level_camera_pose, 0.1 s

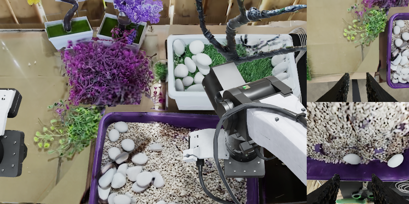R 170 695 232, 19 98 1, 5 -2 100, 47. L -228 593 215, 12 93 36, 99 -10 -8, 26. Camera 762, 0 89 46, 100 0 0
R543674308519598501505498600047 L443648304512593536599490492026

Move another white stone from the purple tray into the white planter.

R542675307518598498505501600048
